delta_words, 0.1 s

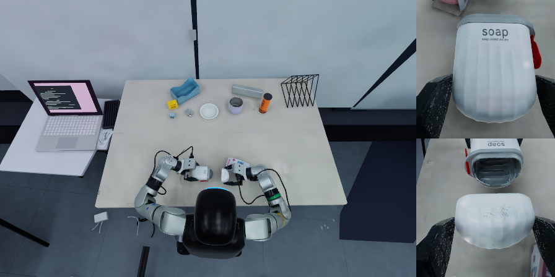R 86 1003 325, -88 47 5, 7 1 100, 67. L -48 1001 341, 76 65 -5, -5 -1 -100, 67. Camera 1071, 0 89 46, 100 0 0

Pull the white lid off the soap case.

R right 30 up 13 near 10 tipnear 1 tipright 11 close 41 L right 5 down 13 near 2 cw 1 tipleft 8 close 41
